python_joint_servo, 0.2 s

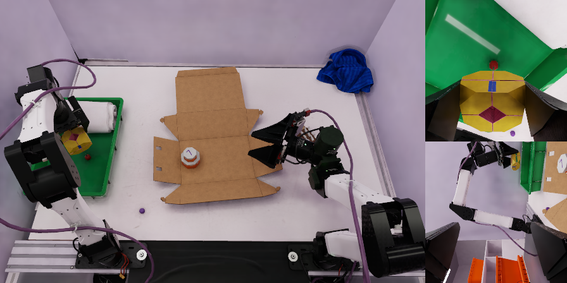R joints 10 71 24 46 -56 90, 258 -102 221, 43 90 0, -2 0 -100, 92. L joints 22 104 89 -56 -4 -12, 347 461 121, 28 19 -94, 58 -81 0, 72. Camera -178 9 943, 52 1 -85, 1 -100 0
right.servo_j([0.172, 1.246, 0.419, 0.810, -0.975, 1.571])
right.gripper.move(0.092)
left.servo_j([0.391, 1.813, 1.552, -0.986, -0.065, -0.207])
left.gripper.move(0.072)

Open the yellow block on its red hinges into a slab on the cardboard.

right.servo_j([0.243, 1.183, 0.383, 0.783, -0.824, 1.578])
right.gripper.move(0.093)
left.servo_j([0.359, 1.722, 1.544, -1.041, 0.031, -0.294])
left.gripper.move(0.031)
